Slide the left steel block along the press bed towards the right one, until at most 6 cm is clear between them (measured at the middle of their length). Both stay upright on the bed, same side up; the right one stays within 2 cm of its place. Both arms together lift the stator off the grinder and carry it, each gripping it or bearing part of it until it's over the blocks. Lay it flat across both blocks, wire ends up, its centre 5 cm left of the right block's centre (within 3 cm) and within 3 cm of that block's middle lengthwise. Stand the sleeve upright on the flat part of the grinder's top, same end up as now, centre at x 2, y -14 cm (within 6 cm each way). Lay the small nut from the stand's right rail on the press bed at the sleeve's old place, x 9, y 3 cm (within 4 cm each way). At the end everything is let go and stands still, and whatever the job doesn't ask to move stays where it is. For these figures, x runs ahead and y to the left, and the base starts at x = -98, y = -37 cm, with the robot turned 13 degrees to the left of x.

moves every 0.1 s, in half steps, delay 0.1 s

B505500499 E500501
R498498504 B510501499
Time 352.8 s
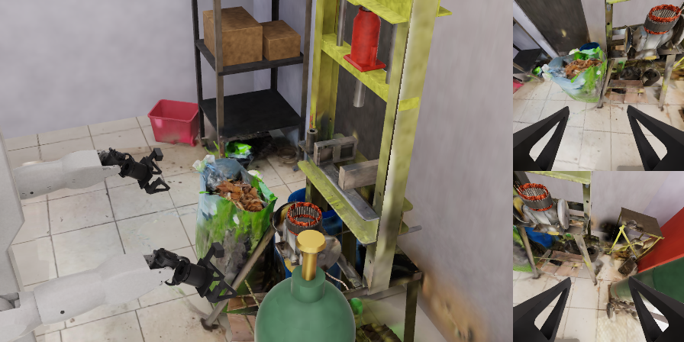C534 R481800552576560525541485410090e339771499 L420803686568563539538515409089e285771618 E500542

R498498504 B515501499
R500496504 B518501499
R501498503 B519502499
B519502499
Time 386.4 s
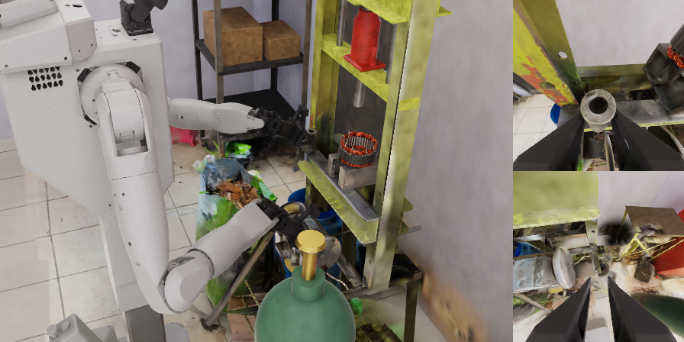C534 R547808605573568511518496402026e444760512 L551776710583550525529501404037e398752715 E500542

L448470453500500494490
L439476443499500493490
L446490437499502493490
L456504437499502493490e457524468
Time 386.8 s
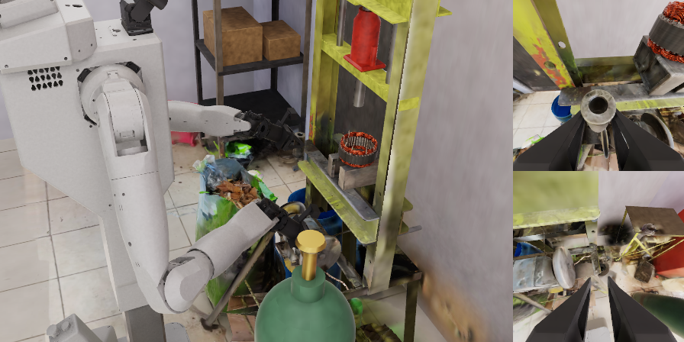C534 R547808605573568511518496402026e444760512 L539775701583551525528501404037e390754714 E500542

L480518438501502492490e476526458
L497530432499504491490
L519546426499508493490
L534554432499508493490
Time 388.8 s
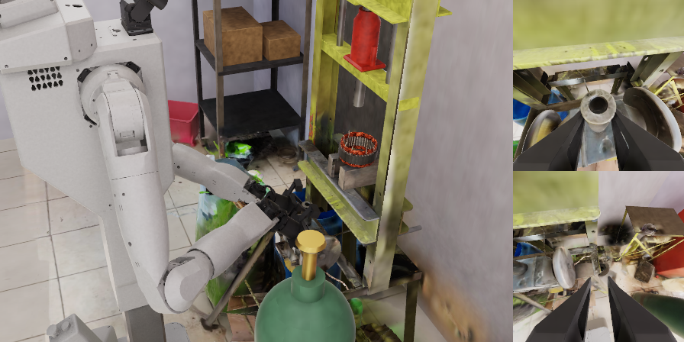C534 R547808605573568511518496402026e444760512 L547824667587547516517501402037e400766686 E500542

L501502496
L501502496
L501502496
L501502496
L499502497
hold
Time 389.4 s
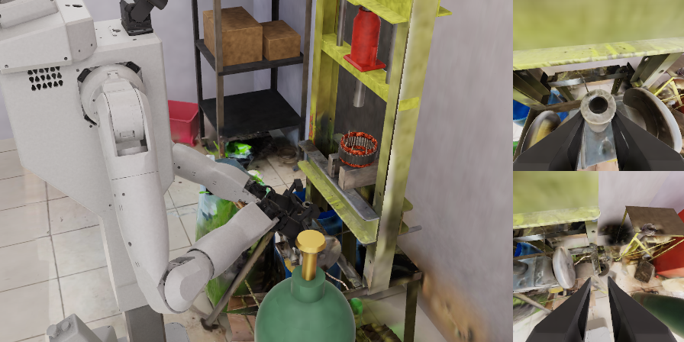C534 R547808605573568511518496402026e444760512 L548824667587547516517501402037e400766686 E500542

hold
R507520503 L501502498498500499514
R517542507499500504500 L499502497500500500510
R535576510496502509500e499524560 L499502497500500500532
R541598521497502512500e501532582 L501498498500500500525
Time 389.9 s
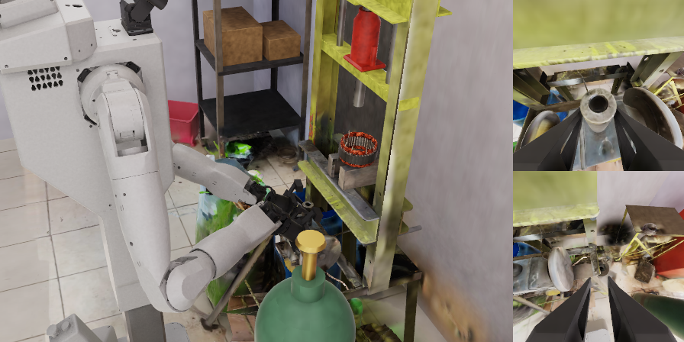C534 R550813605572568511519496402026e446761515 L548824667587547515517501401052e400766686 E500542

R539616526498504516500 L484492498500500500514
R539614526498502516500 L466488493
R545602522497502512500 L445486491
R551596518496502509500e537508586 L431492496
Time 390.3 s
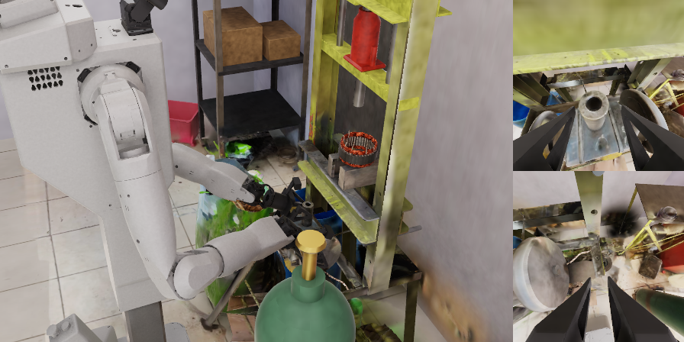C534 R557836610565576509518496402026e449765530 L545821665588545515517500401071e397766687 E500542

R545586516497502507500e534506583 L422494507
R533580520499504508500 L422488516500500504500
R525566523 L418486532500498506500
R526556517 L416482548500496506500e417486534
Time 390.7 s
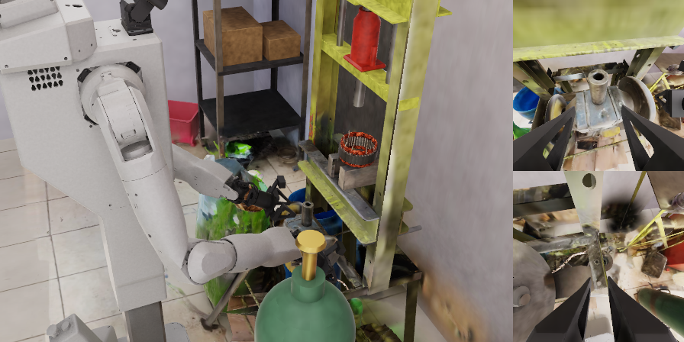C534 R566853612561579507517496402026e456766544 L531818665587547514516500401071e384766692 E500542

R522540511 L411482561499496508500e411480539
R516530504 L404488562498496510500
R507514505 L414490554500498511500
R502504501 L427492548501498509500
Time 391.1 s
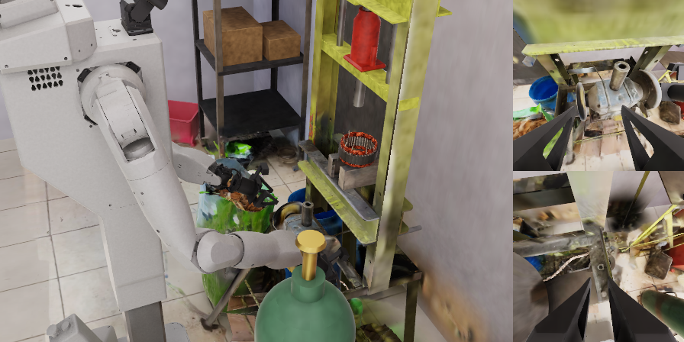C534 R569861614561579507516496401026e461765552 L515813676584551516519500402071e369762699 E500542

L452494534
L469494522
L484498508
L493500501
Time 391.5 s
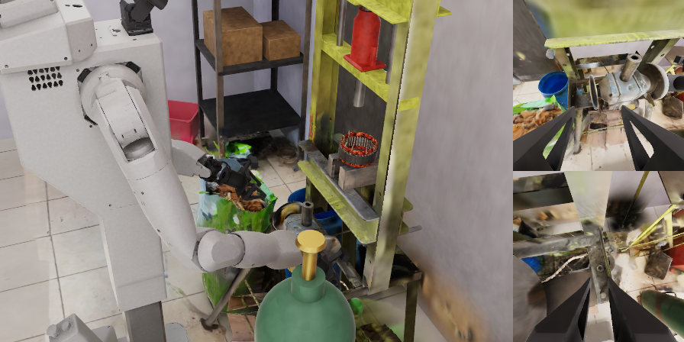C534 R569861614561579507516496401026e461765553 L507812683583554517520501402071e361758705 E500542

hold
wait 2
R507508503500498500489
R516516502500498500489
R525520503500498500487
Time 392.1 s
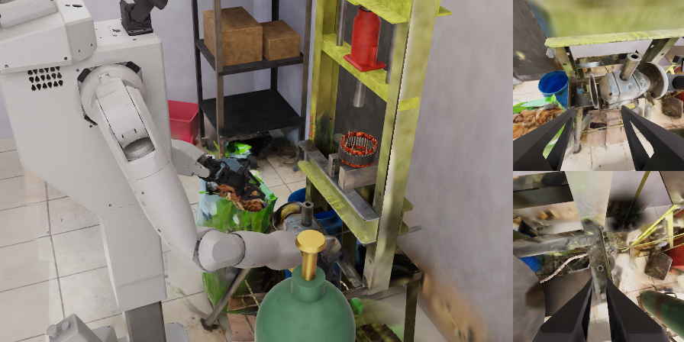C534 R570863613561579507517496402017e462764554 L506812683582554517520501402071e361757705 E500542

R529516508501498498493
R527514509500500500492
R522516509
R516514509
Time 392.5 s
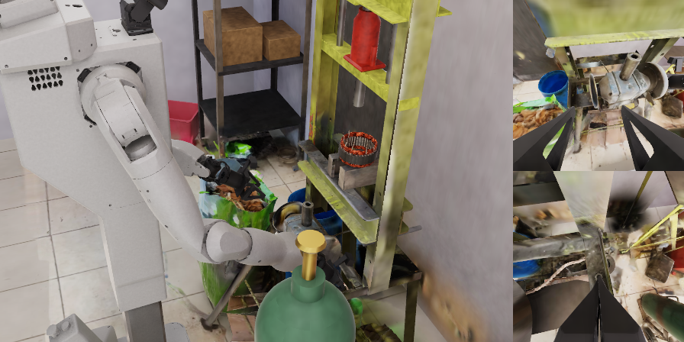C534 R574867614561579507518495402000e467762560 L506812683582554517520501402071e361757705 E500542

R512514507
R504512501
R496512499
R494510498
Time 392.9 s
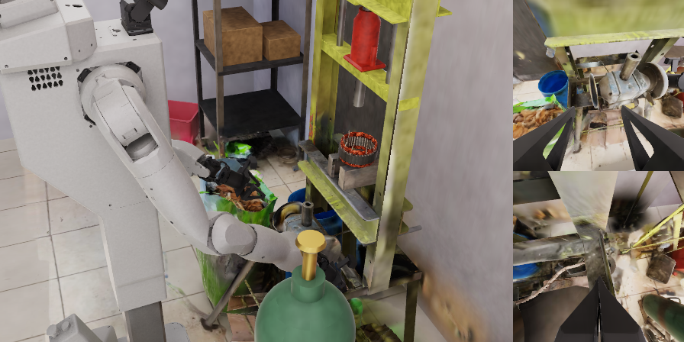C534 R576869614561579507518495402000e470761565 L506812683582554517520501402071e361757705 E500542

R493512497
R491510501
R490510503
R489508506
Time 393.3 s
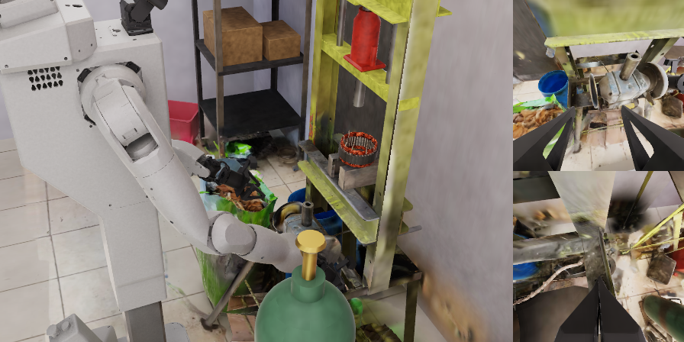C534 R576870614561579507517495402000e469761565 L506812683582554517520501402071e361757705 E500542

R489506511
R489504511
R489504511
R493496508
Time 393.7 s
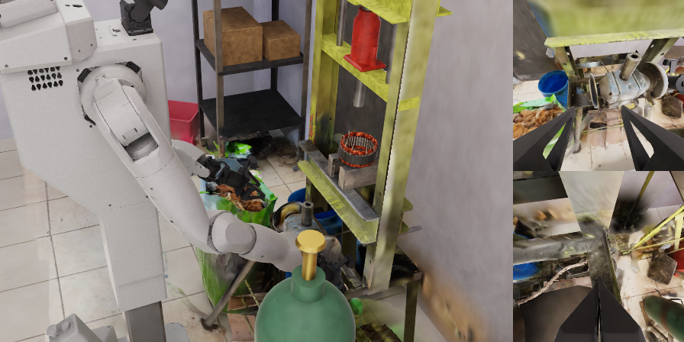C534 R575870616562578508518496402000e469761566 L506812683582554517520500402071e361757705 E500542

R495486507
R494486500500500500514
R492488493500500500512
R488496482499502502524
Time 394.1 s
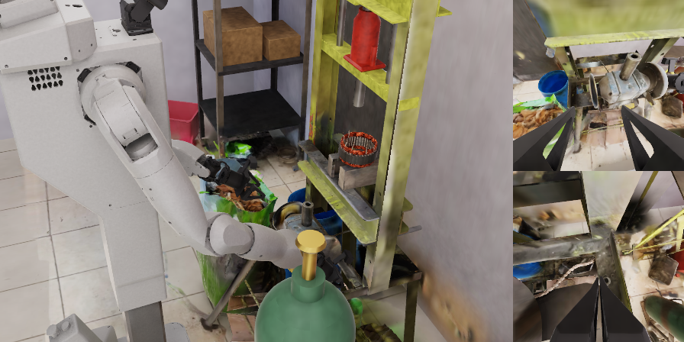C534 R574868619561578508519496402007e468762565 L506812683582554517520500402071e361757705 E500542

R487500480499504502514
R489502489499504502508
R494502498
hold
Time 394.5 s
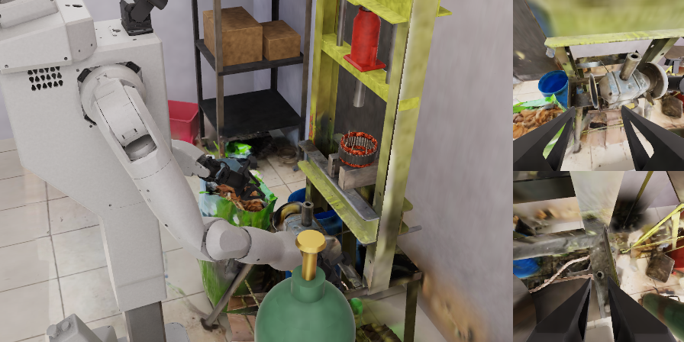C534 R572868616561579507518495402026e466763561 L506812683582554517520500402071e361757705 E500542

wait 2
R507502499
R514504502
R521504502
R525502508
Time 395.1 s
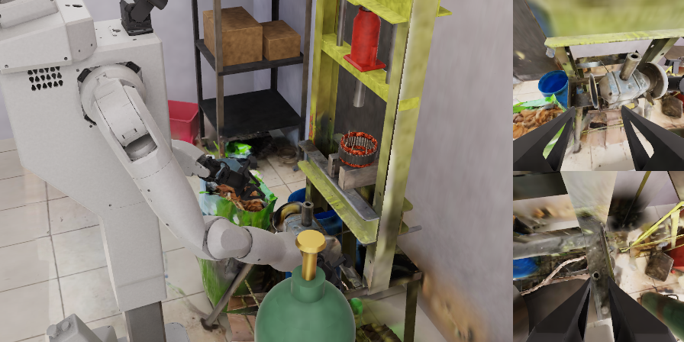C534 R573869614560580506517494402026e467762563 L506812683582554517520500402071e361757705 E500542

R519504507
R513508505
R504510501
R497510497
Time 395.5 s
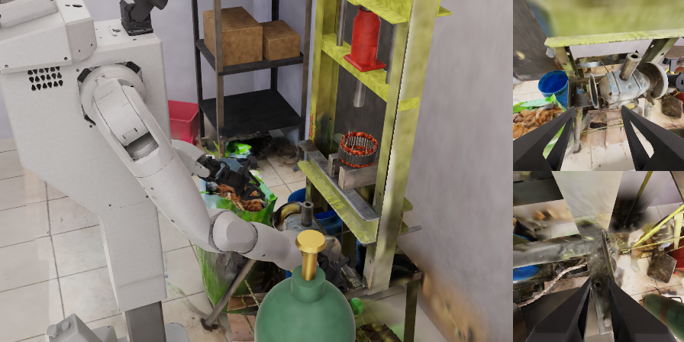C534 R576870616561579506516496401026e470760567 L506812683582554517520500402071e361757705 E500542

R494506498
R493508497
R494508498
R493510495
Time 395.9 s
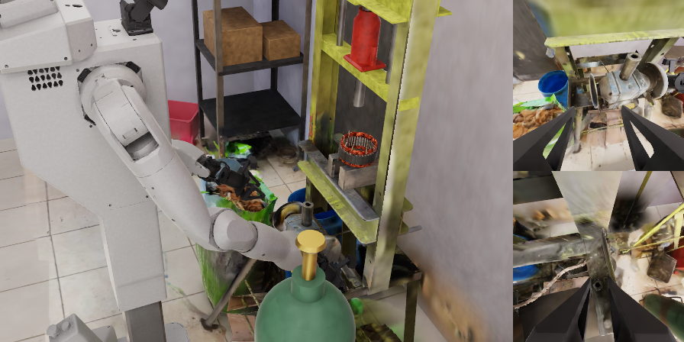C534 R576871615561579506516496401026e470760568 L506812683582554517520500402071e361757705 E500542

R491510496
R491510496
R491508496500498500495
R493508497500498500495
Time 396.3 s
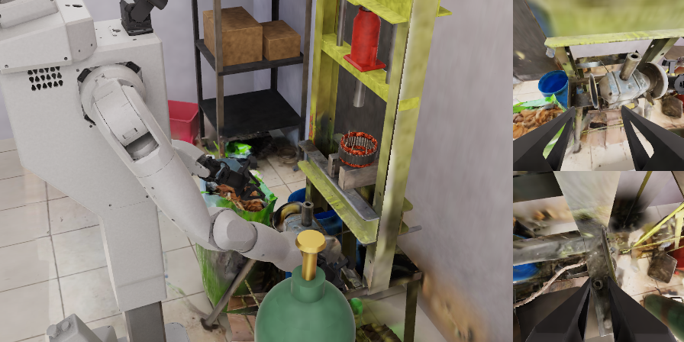C534 R575872615561579506516496401025e470760568 L506812683582554517520500402071e361757705 E500542

R494506498500500500476
R496504499500500500479
R498504495498500499487
R496504494497500501487
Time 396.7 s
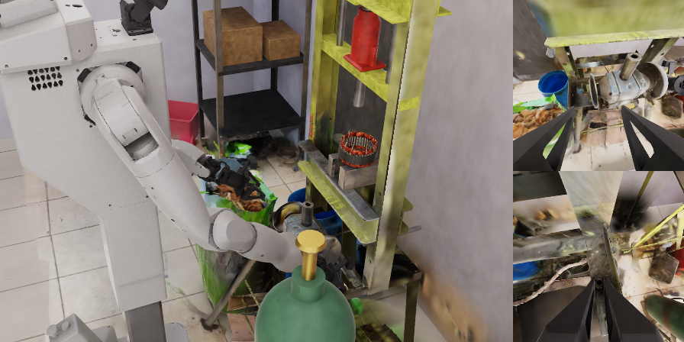C534 R575872616561579507517496401014e469760567 L506812683582554517520500402071e361757705 E500542

R497504497499500502487
R497504497
R496504499
R497504497
R497504497
R497502497
R497502497
R498502499
R497502501
R498502499
R499502497
R494486498
R490468498
R486442498502498494490
R489424496504496491490
R490402494505492487490
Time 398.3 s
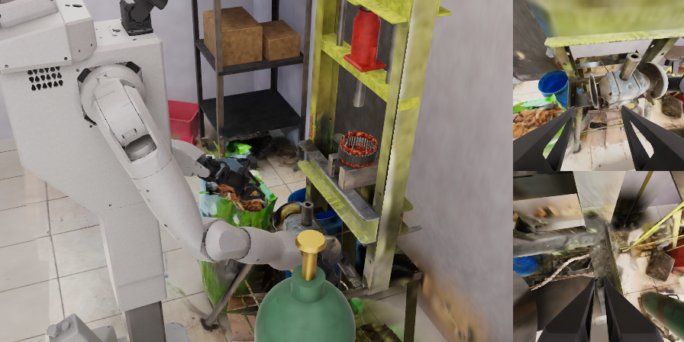C534 R571866616561579507519495402014e464763559 L506812683582554517520500402071e361757705 E500542

R495430496504492489490
R491420494506490485490
R485398494505488483490
R480368511506482479490e457500414
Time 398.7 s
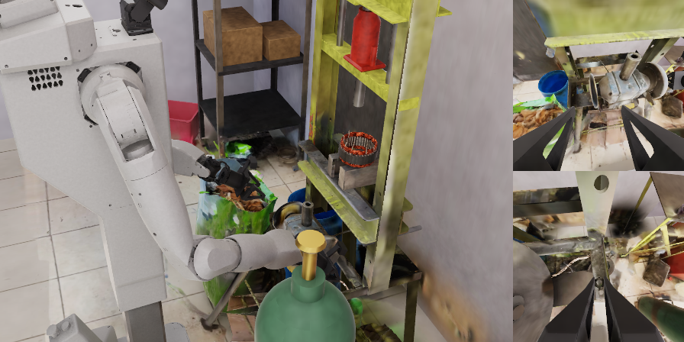C534 R568851614565575513524496403014e458765543 L506812683582554517520500402071e361757705 E500542

R480378513505484483490e465498432
R474384528506484485490
R471390555507484488490
R474390569506484490490
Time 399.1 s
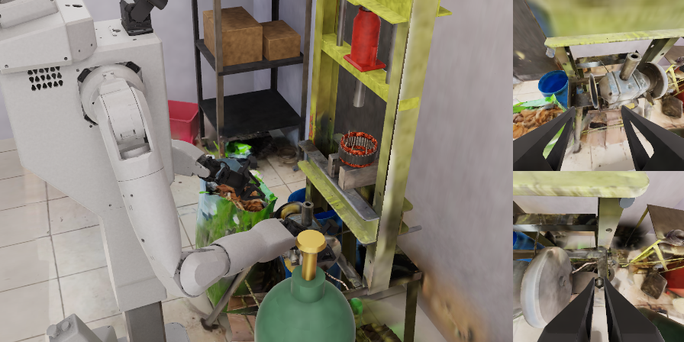C534 R563829616570568522534495406014e452764530 L506812683582554517520500402071e361757705 E500542

R474392591507484494490
R472394601507486494490
R476392607509486495490e505510545
R473390614510486497490e508510555
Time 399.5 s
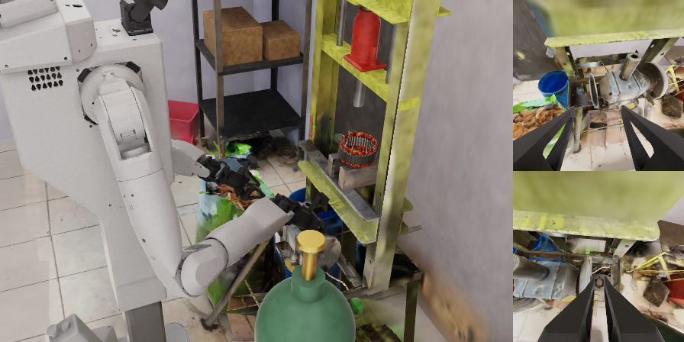C534 R556812632569566530544495410014e452765531 L506812683582554517520500402071e361757705 E500542

R471394615510486497490
R477390611509486495490
R477392609508486497490
R478396608508486497490
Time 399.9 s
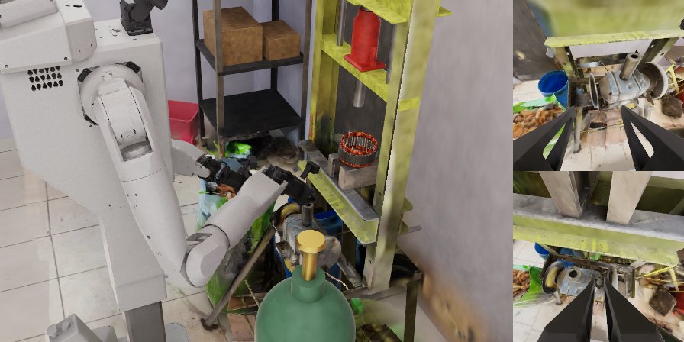C534 R549796652565566538553497415014e454766541 L506812683582554517520500402071e361757705 E500542

R484406610507486499490
R491418608506486500490
R504432607504486500490e560478570
R509446605504488501490e570470567
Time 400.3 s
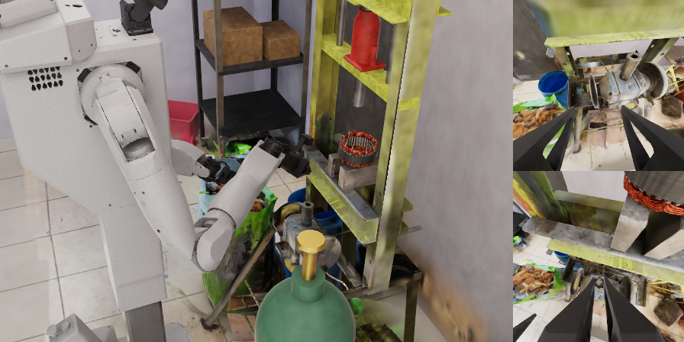C534 R544782673559566546562499421014e460765555 L506812683582554517520500402071e361757705 E500542

R523458602502488501490
R536466597500488500490
R535474600499488502490
R530476603499488502490
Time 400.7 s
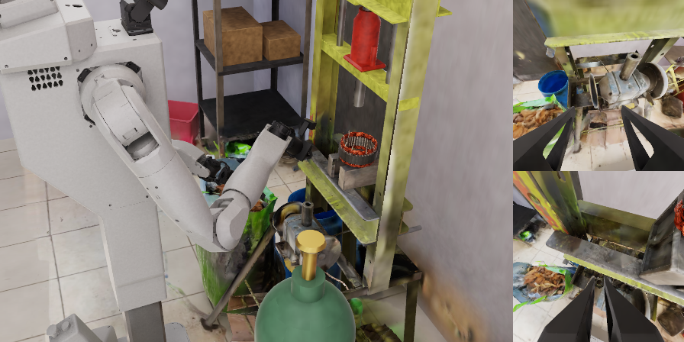C534 R548779691553570549568500427014e472759568 L506812683582554517520500402071e361757705 E500542

R524486591499490502490e566448561
R524492574500492500490e561450546
R528496548
R532502528
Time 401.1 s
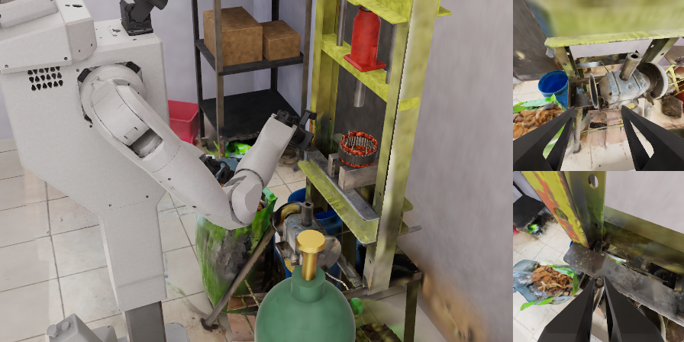C534 R549781707546573551574500433014e481751580 L506812683582554517520500402071e361757705 E500542

R511512520
R502516516e518486503
R500504517e520484497
R509492510
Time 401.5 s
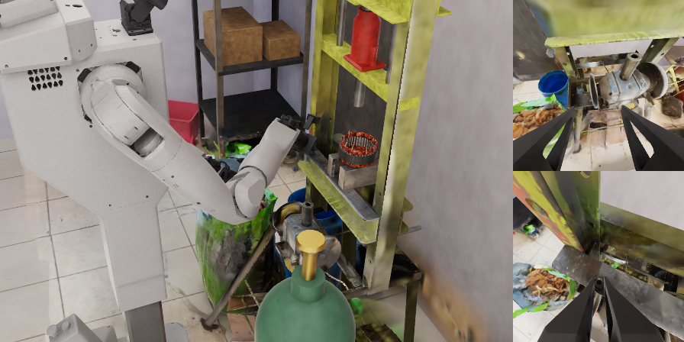C534 R551787709547572551574499433014e483749582 L506812683582554517520500402071e361757705 E500542

R514492503
R510498502
R507492505
R507490505e512492496
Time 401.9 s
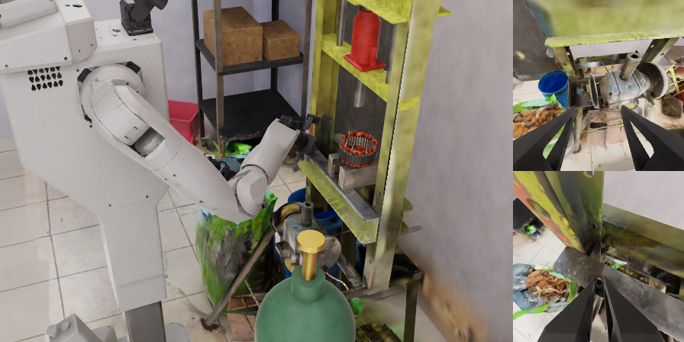C534 R552787710547572551574500433014e485748582 L506812683582554517520500402071e361757705 E500542

R507490505e512492496
R506490502
R506488502
R502488505
